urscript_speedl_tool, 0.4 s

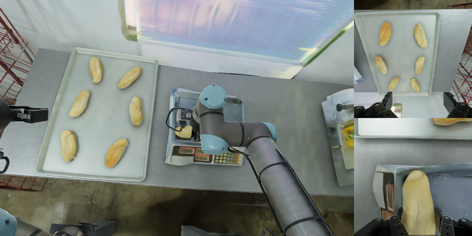R 176 829 295, 0 100 0, 5 0 100, 55. L -322 540 232, 3 87 49, -100 -1 8, 88. Camera 972, 12 91 39, 99 -13 0

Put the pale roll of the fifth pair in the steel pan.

speedl(in_tool([0.001, -0.002, 0.007, 0.00, 0.00, 0.00]), a=5) # right
rq_move(96) # right
speedl(in_tool([0.000, 0.000, 0.000, 0.00, 0.00, 0.00]), a=5) # left
rq_move(0) # left
